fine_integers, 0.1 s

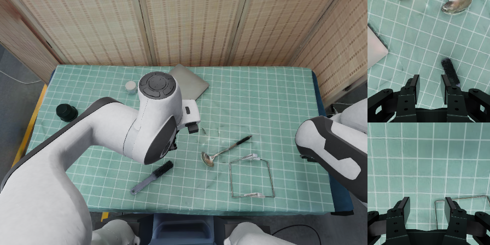R 325 -434 180, 0 0 -100, -100 7 0, 44. L 343 42 236, 1 0 -100, -97 -23 -1, 28. Camera 139 -15 874, 37 2 -93, 2 -100 -1
32535,-43440,17955,-21456,22942,29,4420,34313,4156,23636,-24605,19389,-118,2806

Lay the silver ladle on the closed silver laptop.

32639,-44242,18167,-21517,22940,93,4433,34673,-1786,21037,-25502,18188,-108,2845
